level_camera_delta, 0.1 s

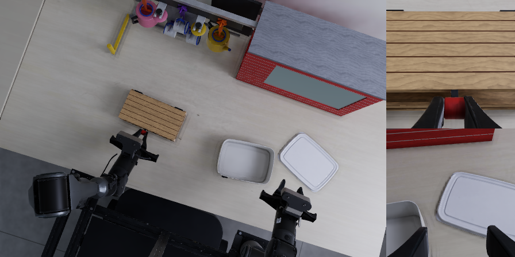R 286 1054 -46, 32 64 70, 91 1 -42, 48. L -170 1167 125, 32 59 75, 92 0 -39, 18. Camera 1232, 0 99 12, 100 0 0

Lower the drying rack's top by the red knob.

R500500500500500500499 L500500500500500500494
